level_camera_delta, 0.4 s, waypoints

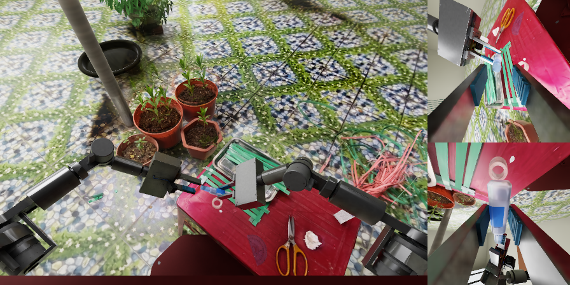R 31 689 284, -68 73 6, -9 0 -100, 25. L -66 651 291, 88 47 -8, -47 80 -38, 35. Base. Camera 815, 0 81 59, 100 0 0

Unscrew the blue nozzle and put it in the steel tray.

R503501501500500500493 L511504499500500500495 B500500500
